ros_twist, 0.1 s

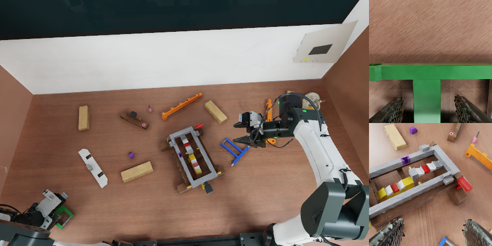R 354 -164 226, 22 80 -55, 97 -21 8, 50. L 152 549 15, 23 -14 -96, -62 -79 -3, 45. Camera 57 43 865, 48 -3 -88, -7 -100 -1

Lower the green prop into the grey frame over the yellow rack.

right_twist: {linear: {x: 0.007, y: -0.002, z: 0.002}, angular: {x: -0.03, y: -0.04, z: -0.04}}
right_gripper: {position: 0.050}
left_twist: {linear: {x: 0.000, y: 0.000, z: 0.000}, angular: {x: 0.00, y: 0.00, z: 0.00}}
left_gripper: {position: 0.046}
